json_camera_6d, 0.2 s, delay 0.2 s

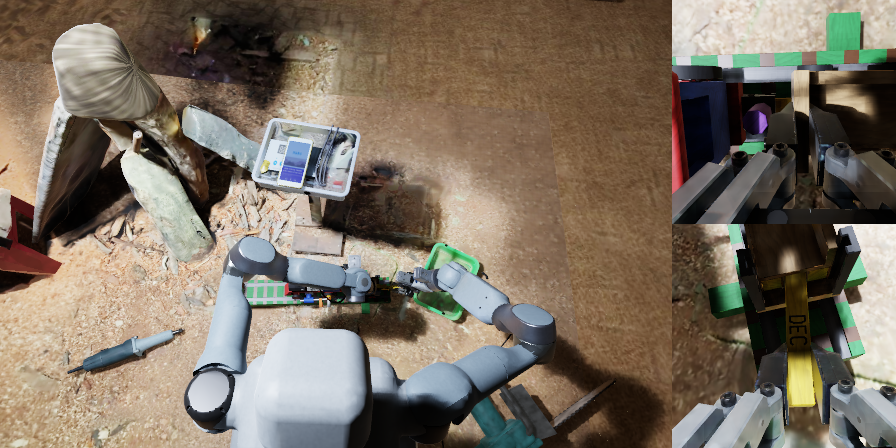R 213 248 1487, -57 25 78, 18 -89 42, 15. L 62 228 1477, 0 16 99, 100 0 0, 8. Camera 1568, 0 -40 -92
{"right": {"position": [0.213, 0.248, 1.487], "rotation": [-0.805, -0.375, -0.460, 0.178, -0.892, 0.416], "gripper": 0.015}, "left": {"position": [0.062, 0.228, 1.477], "rotation": [-0.002, -0.986, 0.165, 1.000, -0.003, -0.002], "gripper": 0.008}}

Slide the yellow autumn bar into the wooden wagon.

{"right": {"position": [0.210, 0.245, 1.488], "rotation": [-0.807, -0.325, -0.493, 0.105, -0.901, 0.422], "gripper": 0.012}, "left": {"position": [0.062, 0.228, 1.477], "rotation": [-0.003, -0.986, 0.165, 1.000, -0.003, 0.000], "gripper": 0.000}}
